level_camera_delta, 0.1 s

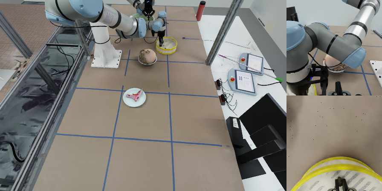R 183 951 1328, 5 100 0, -12 1 99, 12. L 51 717 1410, 1 51 -86, -100 0 -1, 0. Camera 995, 0 82 58, 100 0 0

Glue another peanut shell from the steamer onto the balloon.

R497455492501496500488 L500500500
